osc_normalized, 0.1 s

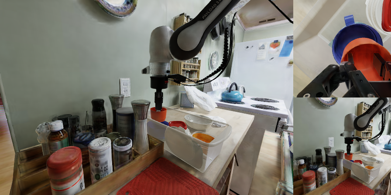R 476 320 114, -1 0 -100, -68 73 1, 38. Camera 137 692 288, 73 -65 -20, -66 -75 1

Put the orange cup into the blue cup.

[-0.002, -0.002, -0.042, -0.007, -0.004, -0.001, -0.78]
